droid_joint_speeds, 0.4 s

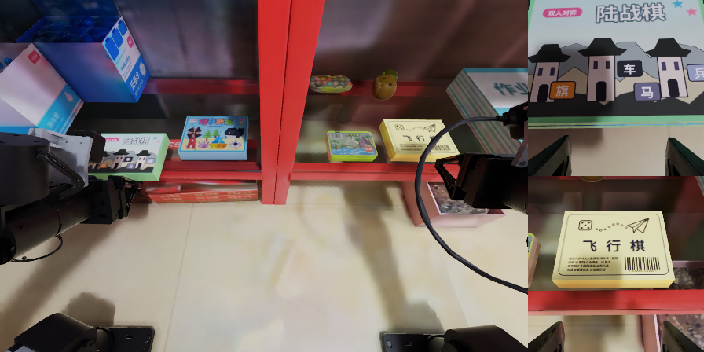R joints 6 48 53 -44 5 4, 270 -306 79, 78 0 -63, 0 -100 0, 60. L joints -18 48 44 -43 -13 -12, 254 279 23, 71 1 -70, -1 -100 -2, 60. Camera 62 7 375, 52 1 -85, 2 -100 0

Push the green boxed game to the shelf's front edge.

[0.00, 0.00, 0.00, 0.00, 0.00, 0.00, 0.39, 0.12, 0.31, 0.14, 0.18, 0.08, 0.09, 0.39]
